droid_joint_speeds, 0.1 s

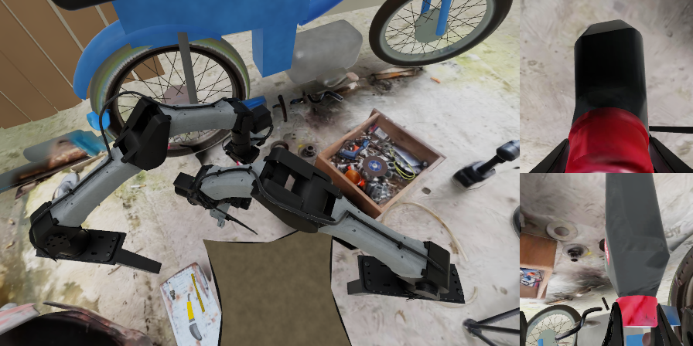R joints 73 157 118 -52 36 -86, 237 38 343, 56 -19 -81, 34 94 2, 96. L joints -47 164 135 -65 -1 -16, 345 39 317, -4 6 -100, -51 -86 -3, 48. Camera -85 -106 1034, 48 10 -87, 11 -99 -6

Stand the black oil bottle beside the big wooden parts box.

[-0.01, 0.02, 0.04, -0.04, -0.01, 0.04, 0.01, -0.05, 0.08, 0.15, -0.06, -0.01, -0.20, 0.95]
